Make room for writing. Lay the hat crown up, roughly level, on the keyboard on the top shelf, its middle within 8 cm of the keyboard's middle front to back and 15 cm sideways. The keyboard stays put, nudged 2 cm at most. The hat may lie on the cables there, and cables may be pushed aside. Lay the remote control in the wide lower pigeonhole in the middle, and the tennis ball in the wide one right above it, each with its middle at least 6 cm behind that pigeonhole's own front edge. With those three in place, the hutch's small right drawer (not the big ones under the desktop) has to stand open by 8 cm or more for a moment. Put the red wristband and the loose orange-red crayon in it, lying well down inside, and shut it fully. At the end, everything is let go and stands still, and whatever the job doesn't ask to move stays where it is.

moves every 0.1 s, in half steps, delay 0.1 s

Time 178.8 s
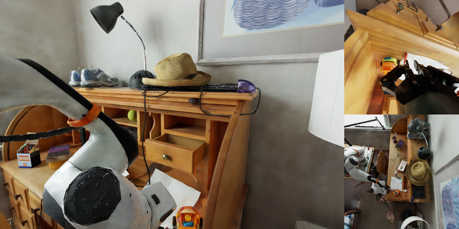C511 R488611347516581556403503523025e398479287

R534514506499496491500
R531510505500496493500
R529508506499496494500
R529508506499496494500
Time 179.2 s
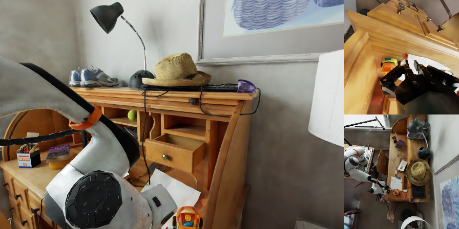C511 R489611347516581556403504523025e399480287

R525510506499498494500
R517508506
R510506501
R504502500
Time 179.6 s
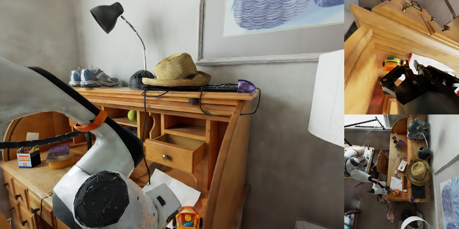C511 R492612348518581556403507521025e400482288

hold
hold
R497496499
R496498500
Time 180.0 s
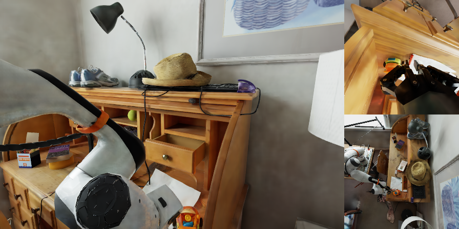C511 R492613348518581556403507522025e400482288

R496498500
R496498500
R496498500
R496498500
R496498500
R496498500
R496498500
R496498500
R496498500
R496498500
R497496499
R497496499
R499496498
R499496498
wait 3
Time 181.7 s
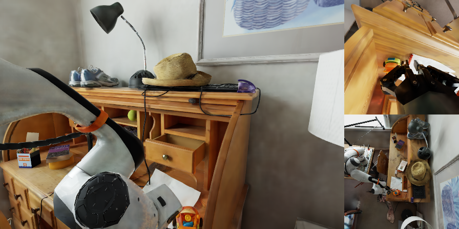C511 R492613348518581556403507521025e400482288

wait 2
R498506501
R497512499501500502500
R497514499
R500518500
R500522500502498499500
R502522499
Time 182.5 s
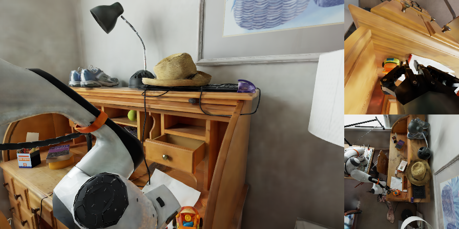C511 R491613348517581556402506521025e400482288

R503524498
R505526497
R506526499
R506526499
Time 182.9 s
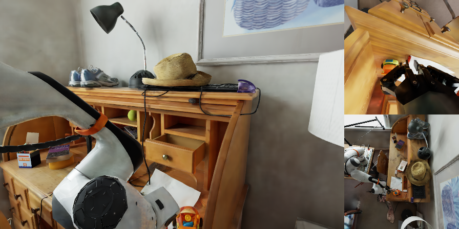C511 R491615348517581556403506522025e400483288

R509526499
R509526499
R511526498
R512528500
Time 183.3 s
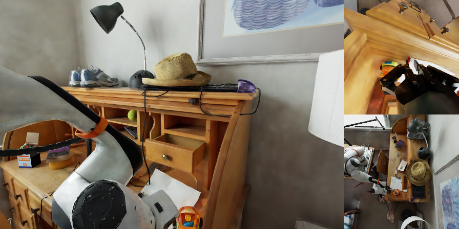C511 R490616348517581556403506522025e401484287

R513522499
R513518499
R513516499501496497475
R513516499501496497475
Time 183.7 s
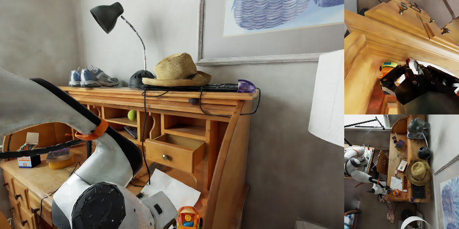C511 R490617348517581556403506522024e401484287

R513516499501496497477
R513518499501496497487
R513518499501496497491
R513518499502498499491
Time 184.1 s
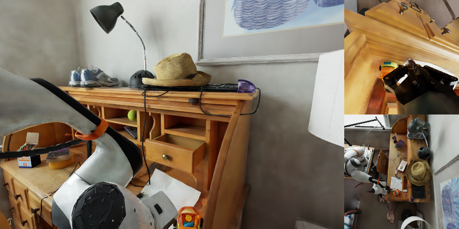C511 R490617348517581556402506521009e401484287

R500500500500500500491
R500500500
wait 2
R496486500
R493472500
R488444503
R484418508
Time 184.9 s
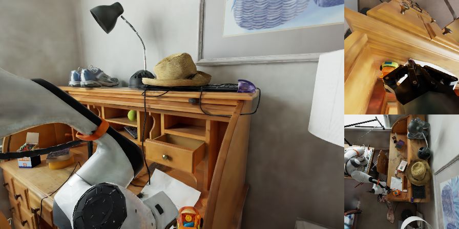C511 R491617348518581556402507521008e401484287

R475388513
R464372514
R461396509
R462430502500502507492
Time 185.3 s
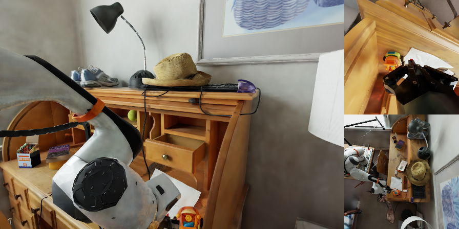C511 R492605350519581556402509520008e398478289

R464462498500502507492
R468482498500504507492
R471488499501504506492
R476486498501504506492
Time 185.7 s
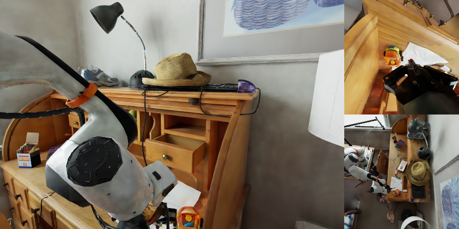C511 R490600350519581555402509519008e394473290

R481484500
R488484500
R494488501
R497494502
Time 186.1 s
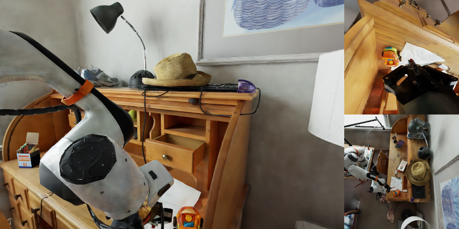C511 R487599349518581556402507521008e392471290

hold
hold
R503504501
R504504500
